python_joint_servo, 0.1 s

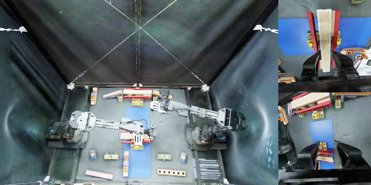R joints -19 -12 22 -9 57 83, 138 -117 213, 26 32 -91, -8 -93 -35, 45. L joints -3 26 -14 0 77 -6, -23 1 118, 0 -1 -100, -100 -3 0, 31. Camera -248 -11 1233, 45 0 -89, 1 -100 1
right.servo_j([-0.328, -0.211, 0.380, -0.160, 0.995, 1.453])
right.gripper.move(0.045)
left.servo_j([-0.050, 0.456, -0.243, -0.001, 1.350, -0.097])
left.gripper.move(0.031)

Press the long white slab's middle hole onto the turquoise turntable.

left.servo_j([-0.049, 0.468, -0.263, -0.001, 1.370, -0.090])
left.gripper.move(0.000)
